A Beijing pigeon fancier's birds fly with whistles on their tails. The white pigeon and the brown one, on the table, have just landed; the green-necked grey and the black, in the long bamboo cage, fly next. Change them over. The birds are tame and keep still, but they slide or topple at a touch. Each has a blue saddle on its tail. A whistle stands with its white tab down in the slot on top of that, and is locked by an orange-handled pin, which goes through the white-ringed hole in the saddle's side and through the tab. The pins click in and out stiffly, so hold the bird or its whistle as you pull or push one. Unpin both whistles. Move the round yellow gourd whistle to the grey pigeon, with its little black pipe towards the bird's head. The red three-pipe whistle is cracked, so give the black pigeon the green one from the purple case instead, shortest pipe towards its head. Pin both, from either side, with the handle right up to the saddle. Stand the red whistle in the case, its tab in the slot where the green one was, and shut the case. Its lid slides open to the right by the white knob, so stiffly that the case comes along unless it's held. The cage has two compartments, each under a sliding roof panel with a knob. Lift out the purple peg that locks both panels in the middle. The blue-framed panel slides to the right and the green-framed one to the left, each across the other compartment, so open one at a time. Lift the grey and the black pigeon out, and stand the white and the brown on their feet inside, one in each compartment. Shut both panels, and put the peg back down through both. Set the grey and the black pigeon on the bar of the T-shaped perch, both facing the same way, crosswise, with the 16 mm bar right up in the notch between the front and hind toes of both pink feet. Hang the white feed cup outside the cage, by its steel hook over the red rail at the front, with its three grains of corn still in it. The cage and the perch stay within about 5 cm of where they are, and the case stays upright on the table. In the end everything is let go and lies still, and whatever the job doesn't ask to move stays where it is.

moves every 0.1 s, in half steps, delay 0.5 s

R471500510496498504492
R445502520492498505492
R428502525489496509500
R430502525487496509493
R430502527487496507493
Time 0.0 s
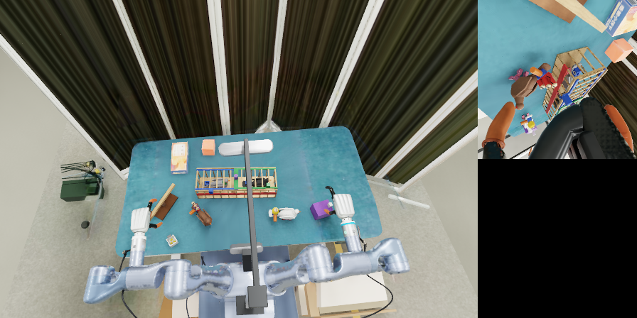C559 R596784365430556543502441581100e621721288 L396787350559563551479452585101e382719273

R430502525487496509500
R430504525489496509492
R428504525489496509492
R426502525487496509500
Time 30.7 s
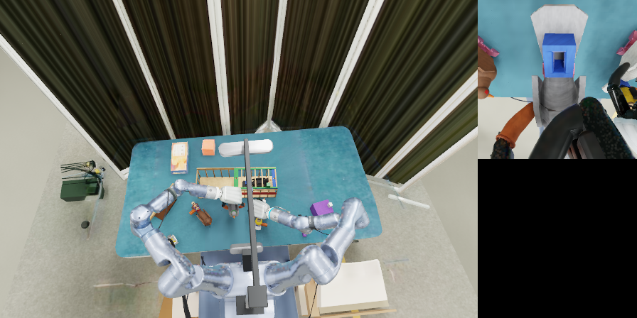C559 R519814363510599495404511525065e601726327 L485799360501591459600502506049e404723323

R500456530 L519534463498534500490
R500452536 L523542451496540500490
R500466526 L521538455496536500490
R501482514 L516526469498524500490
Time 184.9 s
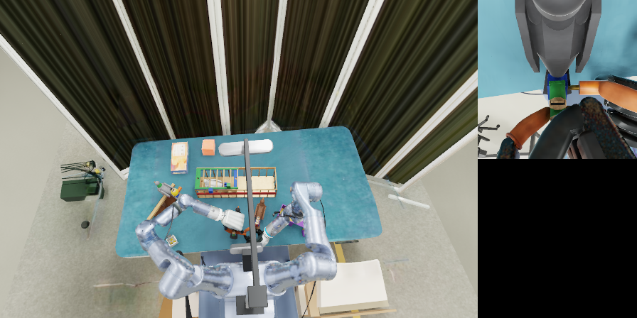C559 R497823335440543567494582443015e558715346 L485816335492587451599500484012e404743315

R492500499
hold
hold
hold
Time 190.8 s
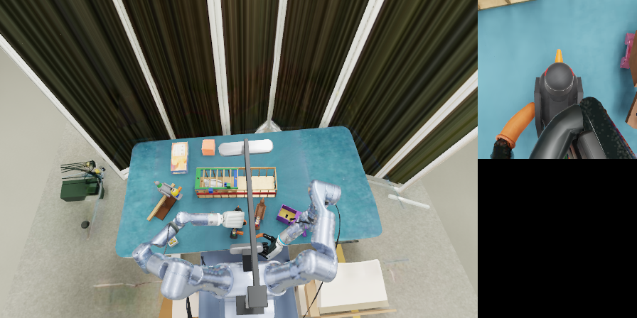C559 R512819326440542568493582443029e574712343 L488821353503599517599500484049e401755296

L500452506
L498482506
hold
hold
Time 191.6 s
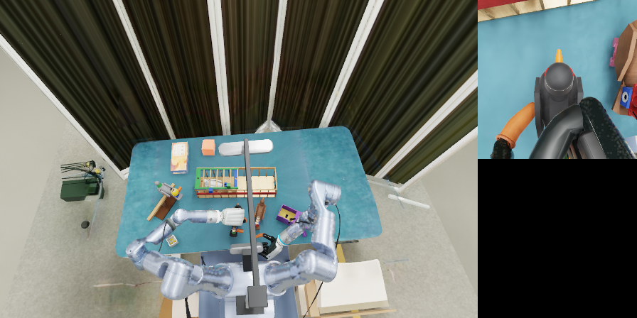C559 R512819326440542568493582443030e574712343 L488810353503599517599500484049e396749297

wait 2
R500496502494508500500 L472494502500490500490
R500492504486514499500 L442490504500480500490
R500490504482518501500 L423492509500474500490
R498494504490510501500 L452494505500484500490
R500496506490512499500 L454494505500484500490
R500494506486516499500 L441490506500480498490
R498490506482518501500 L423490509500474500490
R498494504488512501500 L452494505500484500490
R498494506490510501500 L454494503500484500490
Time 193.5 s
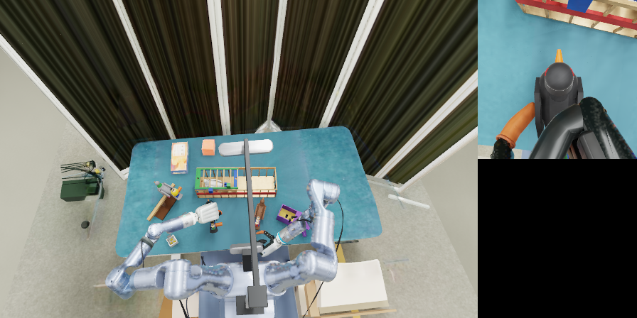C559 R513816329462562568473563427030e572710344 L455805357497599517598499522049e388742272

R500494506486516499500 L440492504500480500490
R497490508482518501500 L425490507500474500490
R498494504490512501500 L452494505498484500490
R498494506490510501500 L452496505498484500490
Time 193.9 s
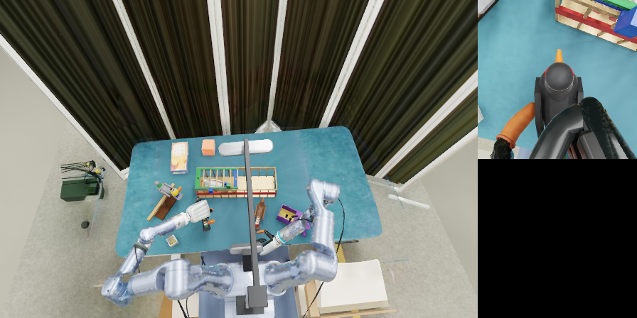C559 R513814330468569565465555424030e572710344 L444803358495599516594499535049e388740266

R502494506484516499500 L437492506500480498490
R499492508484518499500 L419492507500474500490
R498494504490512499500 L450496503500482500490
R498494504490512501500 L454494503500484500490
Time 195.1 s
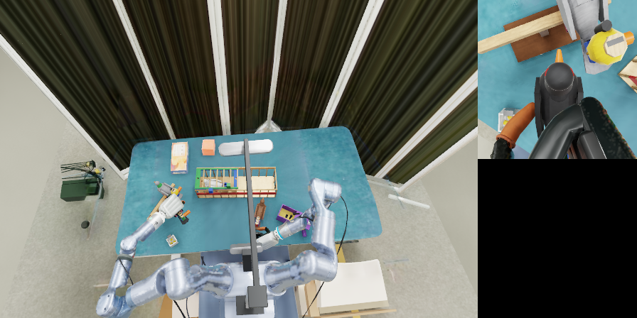C559 R513811333488586549441533426030e573707343 L410798361490599513573498568049e389736254

R498494506486516501500 L440494504498478500490
R499492508484520499500 L419490507500472500490
R500494504490512499500 L450492503500484500490
R498492506486516501500 L470514500500490500490
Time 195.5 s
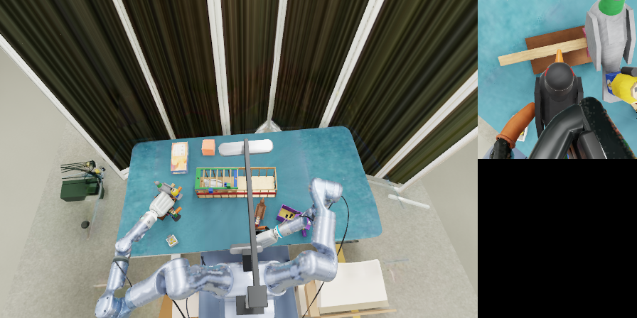C559 R513810334492591541434526430030e573706343 L398796362489599512563498578049e389735253

R497490508476524500500 L478532501500492500490
R497486512474528500500 L478534501500492500490
R497486512474528500500 L484526501
R497486512474530500500 L488520501498496500490
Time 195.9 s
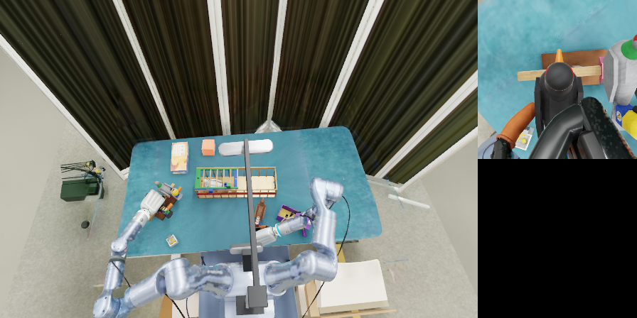C559 R513809335497594533427520435030e573705343 L387794363488599510552498585049e389733252

R497486512476528500500 L492516501
R497486512474528500500 L494508500
R497486512474528500500 L496506498
R497486514476528500500
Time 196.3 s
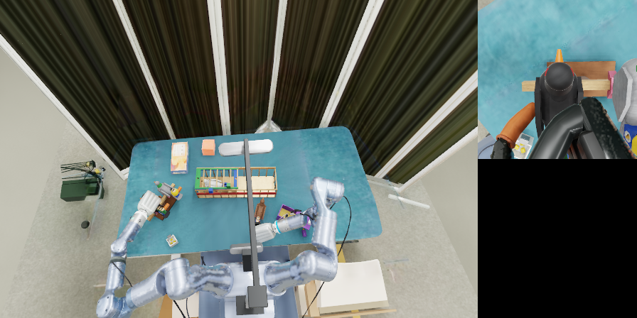C559 R513807336501599517416510446030e574703342 L383799363487599510547498588049e390736253

R497486512474530500500
R497486512474530500500
R499488512474528498500
R501490510474528498500
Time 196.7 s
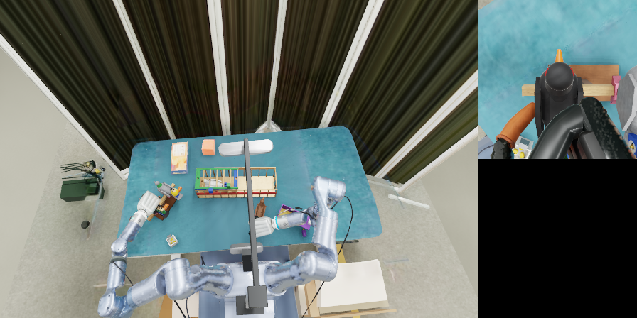C559 R513805338503600496407501464030e574700342 L381801363487599509546498589049e390738254

R501490512476528498500
R501490510474528498500
R501490510474528498500
R501492510474528496500
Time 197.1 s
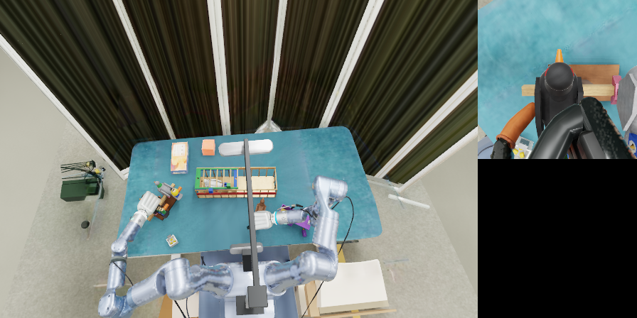C559 R513802340499597476401496485030e574697341 L381801363487599509546498589049e390738254

R501492510474528496500
R501506508484518497500
R502518504492508497500
R502524498494504500500
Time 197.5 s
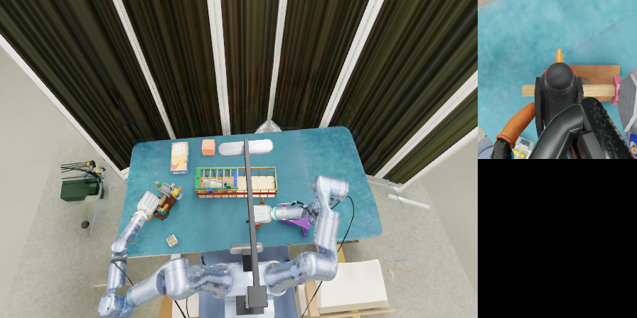C559 R513799342492591459400495507030e573694339 L381801363487599508546498589049e390738254

R502520500496504500500
R500516500496504500500
R498514500496504500500
R500516498
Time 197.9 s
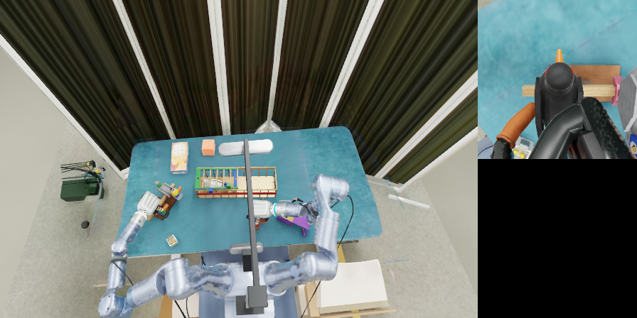C559 R513798345486584448403498523030e572691339 L381801363487599508546498589050e390738254

R500514498496502500500
R500508500
hold
R498502496
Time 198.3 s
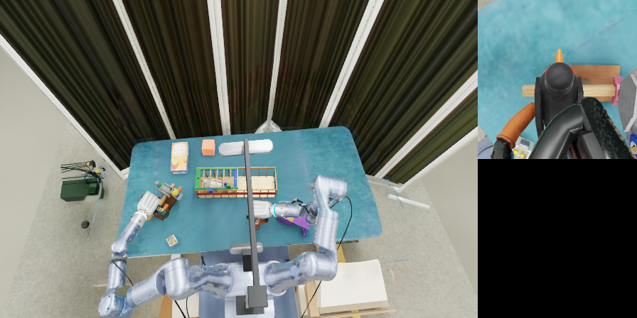C559 R513802345485583446403499526030e572695340 L381801363487599508546498589050e390738254

R498502496
R498502496
hold
hold
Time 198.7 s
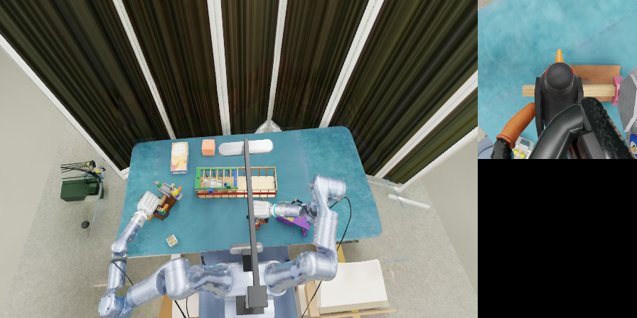C559 R513804345484582445404499527030e572696341 L381801363487599508546498589050e390738254

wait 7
R502518500 L500504500
R502536500500502498500 L500510500502500500490
R502536500 L500514502
R498526500 L502514500
R500512502500500500468 L500510502
R500502502500500500468 L502510502
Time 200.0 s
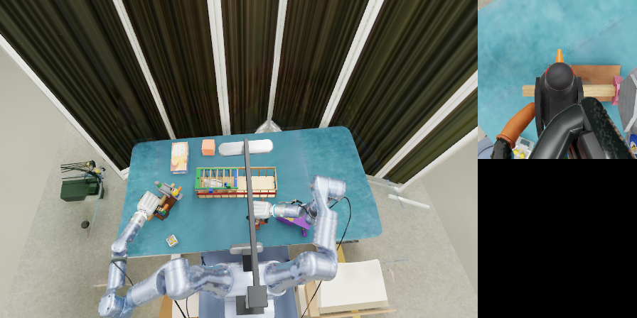C559 R513805345484582445404499527030e572697341 L381801363487599508546498589050e390738254

R500500502500500500489 L502508500500502500526
R500500502500500500489 L502502500500502500526
R500500502500500500489 L502500502500500498521
L502500502500500498506
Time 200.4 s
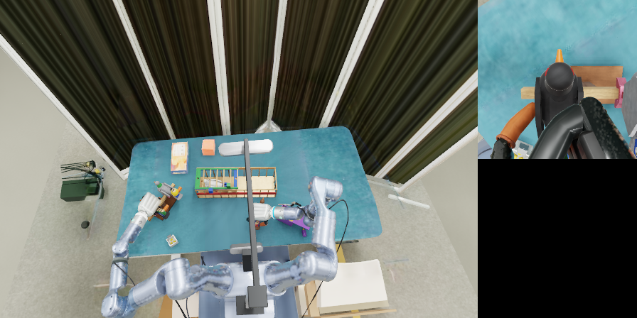C559 R513811344484582445404500528022e572702343 L381804363487599509546498589050e391741254

hold
hold
hold
R500492500
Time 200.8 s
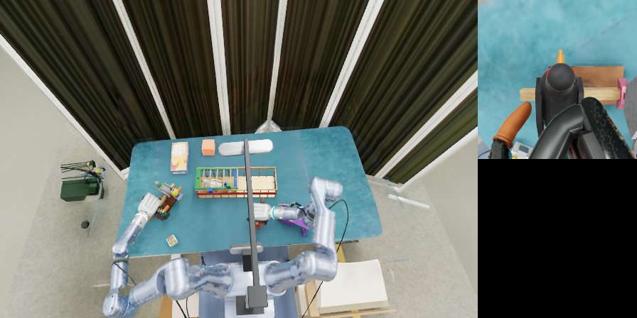C559 R513811345484582445404500528015e572703343 L381805363487599509547498588063e392742254

R500486500
R500478500
R502478500
R502476500
R502476500
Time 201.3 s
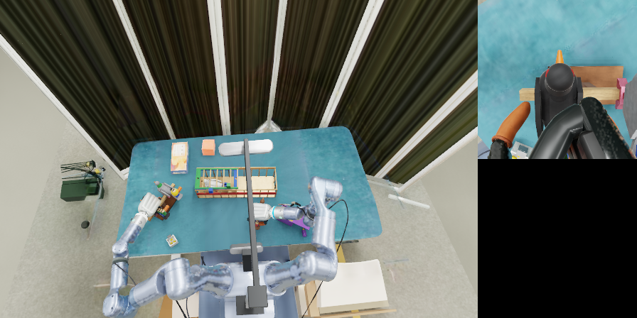C559 R513811345484582444404500528015e572702343 L381805363487599510547498588065e392742254

R502478502
R502484502
R502486500
R502486498
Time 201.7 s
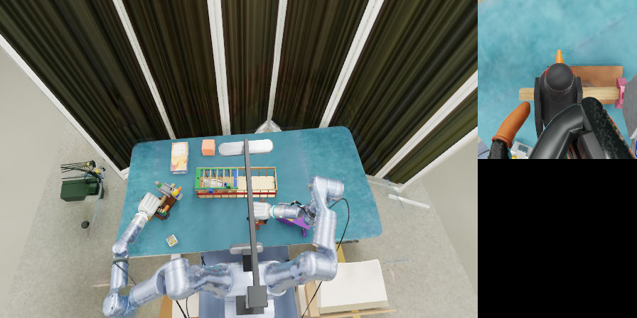C559 R513807345484582444404500528015e572699342 L381805363487599510547497588065e392742254

R502486500
R502488500
R500492500
hold
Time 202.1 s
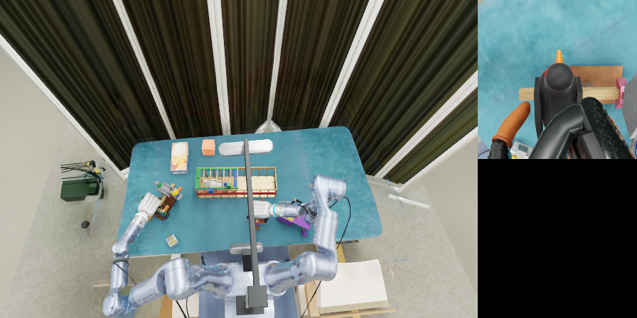C559 R513803345484582444404500528015e572695340 L381805363487599510547497588065e392742254

hold
hold
hold
R530500508500504500490 L500490500
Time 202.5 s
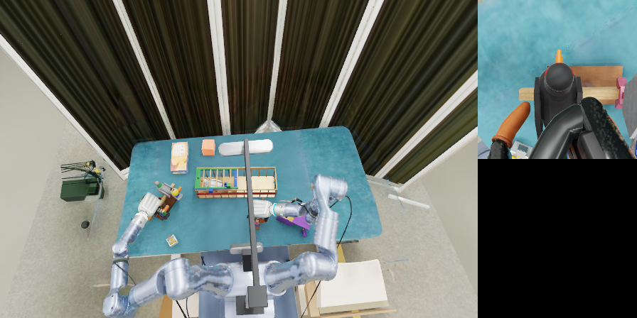C559 R513800345484582445404500528015e572692339 L381805363487599510547497588065e392742254

R559500518500508500490 L500478500
R574500525502510500490 L498468500
R545498515502506500490 L496478498
R543498515502506500490 L496482500
R555496518500508502490 L498482500
R573500523500512500490 L498478500
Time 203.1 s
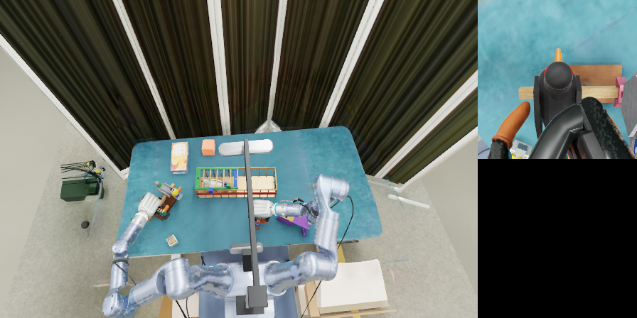C559 R517800345484581444404501529015e573692339 L381804363488599509546497589065e392741254

R545498513502506500490 L496484500
R543498513502506500490 L496486500
R555496518500508502490 L498488500
R575500523500510500490 L498486500
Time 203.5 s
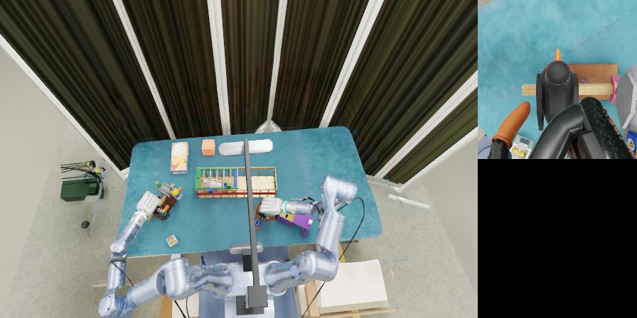C559 R528801349481582445406501534015e579692337 L382800363488599509547497588065e390738253

R545498513502506500490 L496490500
R532518508502504500490 L496490500
R529532510500504502490 L498492500
R534538508500506502490 L498492500
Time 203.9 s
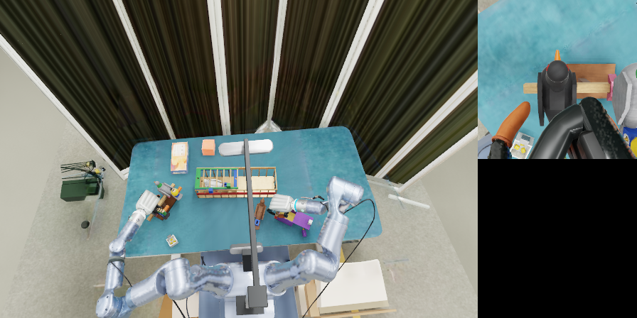C559 R539801352478582446408502540015e584692335 L381797363488599509547497588065e389735253

R516520503 L498494500
R502520500 L498496500
R494522502
R496526498
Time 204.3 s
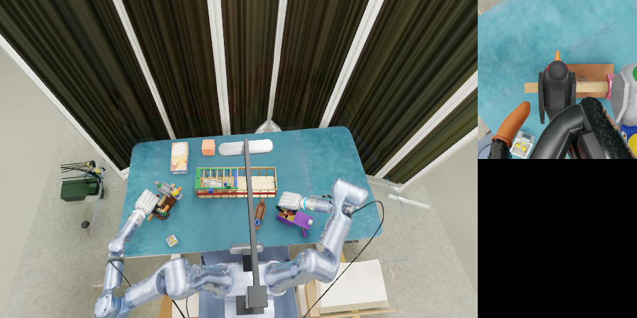C559 R549803355477582448410502544015e588695334 L381796363488599509547497588065e389734253

R498520500
R498516500
R498514500
R500516500
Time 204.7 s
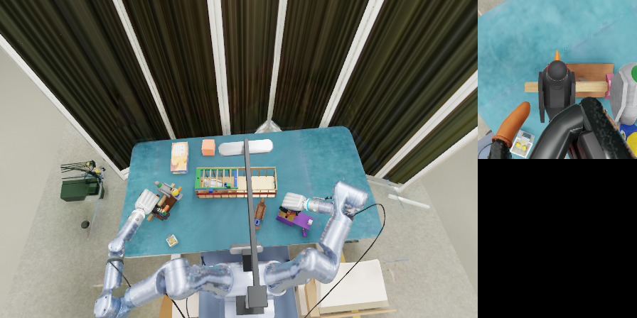C559 R553809356475582449411502546015e590701335 L381795363488599509547497588065e389734253

R500516500
R498514500
R498508500
hold
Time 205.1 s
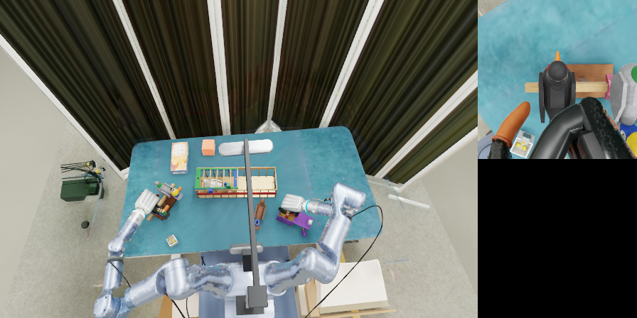C559 R552812356475582449411502546015e590705335 L381795363488599509547497588065e389734253

hold
hold
hold
R502502498498502500490
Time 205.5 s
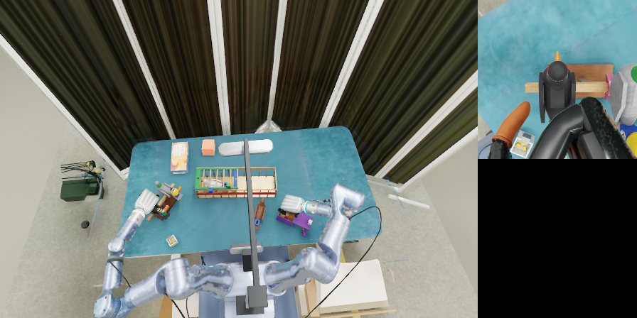C559 R552815356475582449411501546015e591708336 L381795363488599509547497588065e389734253

R502500498498504498490
R502506498
R500510500
R500512500
R500512500
R500514500
R500516500
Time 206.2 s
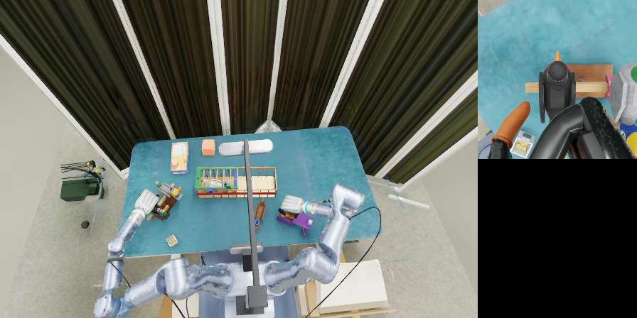C559 R552816356474582448412502547015e591708336 L381795363488599509547497588065e389734253

R500516498
R500514500
R500508500
hold
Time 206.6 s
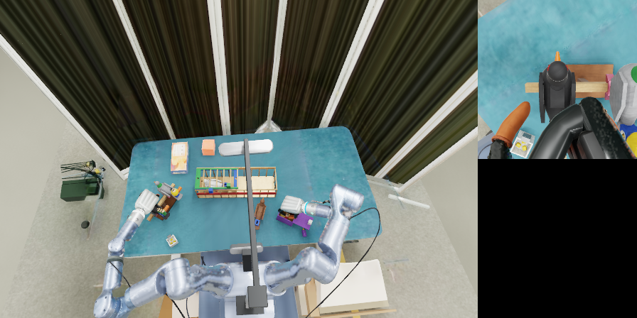C559 R552818356475582449412502547015e591710336 L381795363488599509547497588065e389734253

hold
hold
R500500498500500500520
R500500498500500500520
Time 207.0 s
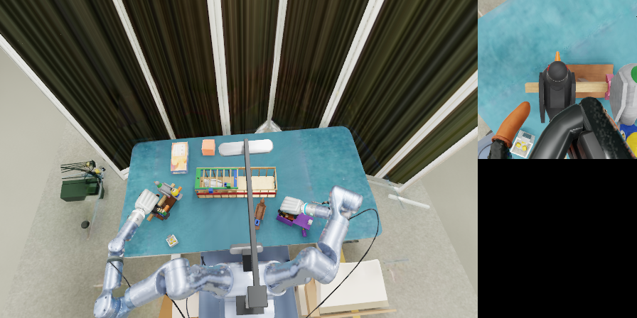C559 R552821356475582449412502547015e591712336 L381795363488599509547497588065e389734253

R500500500500500500515
R500500500500500500506
R500500500500500500506
R500500500500500500506
R500482500500500500506
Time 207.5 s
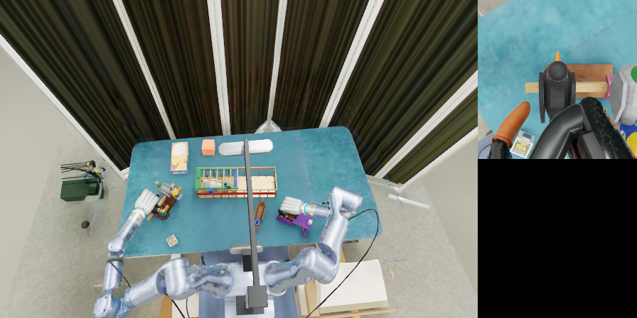C559 R552821356475582449412502547018e591713336 L381795363488599509547497588065e389734253

R500464500500500500506
R500454500
R500452500
R488446503506496498511
R475442508512494497511
R453462513523492491515
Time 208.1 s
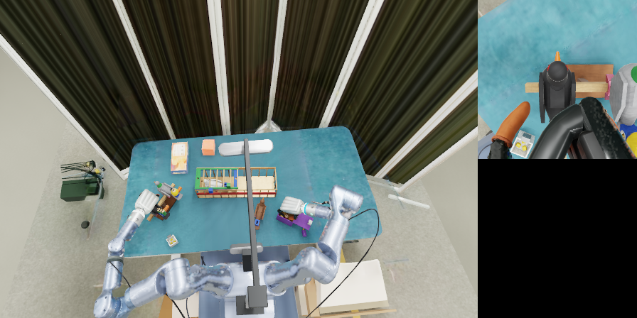C559 R552819356474582448412502548025e591711336 L381795363488599509547497588065e389734253

R439486520531490488512
R429496515529490490516
R431498515529492492513
R429498511529492492516
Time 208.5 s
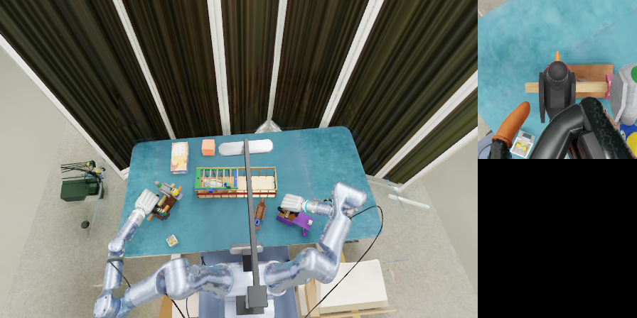C559 R551809356476583450411502546031e590702335 L381795363488599509547497588065e389734253

R429498511529490490512
R431498511527490492516
R439496514524494496512
R451496511518496497508
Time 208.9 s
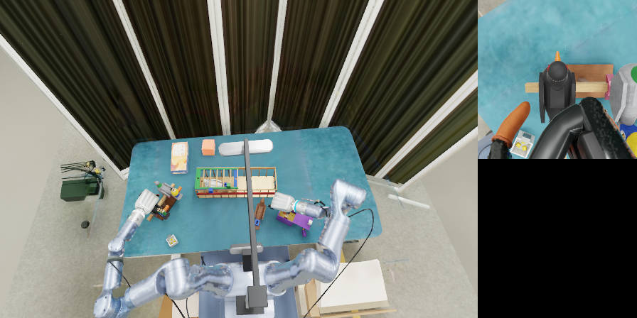C559 R539806360487594469408500539046e587698335 L381795363488599509547497588066e389734253

R468508506510498499500
R480518505506498500500
R490520503504498500500
R492514503504500500500
